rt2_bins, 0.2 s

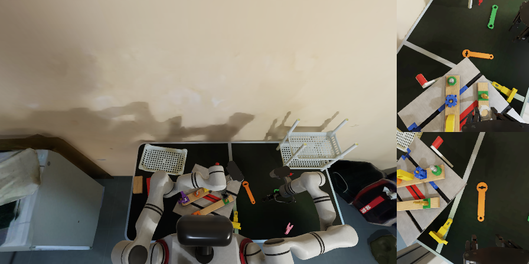R 265 -336 152, -1 33 -94, 38 -87 -31, 41. L 281 -99 215, 8 -16 -98, -90 -44 0, 25. Camera -12 21 1329, 50 0 -87, 0 -100 0

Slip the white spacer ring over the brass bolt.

0 128 128 128 128 128 128 87 125 117 123 128 128 128 255
